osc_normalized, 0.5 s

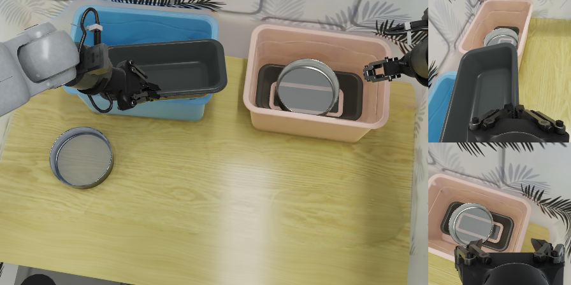R 656 -288 281, 32 12 -94, 35 -94 0, 88. L 541 142 256, 21 -56 -80, -97 -24 -9, 5. Camera 164 -23 1226, 29 5 -96, 16 -99 0

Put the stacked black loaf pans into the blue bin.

[0.000, 0.000, 0.000, 0.000, 0.000, 0.000, -1.00, 0.255, 0.250, 0.009, -0.009, 0.028, -0.128, 1.00]
